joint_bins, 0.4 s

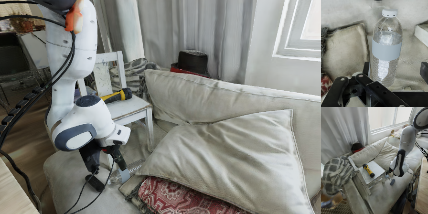R joints -8 72 11 -124 11 207 2, 447 52 136, 20 10 -98, 30 94 15, 79. Camera 160 -439 668, 68 56 -47, 60 -80 -8

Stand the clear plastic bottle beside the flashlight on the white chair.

132 150 126 154 128 125 128 227
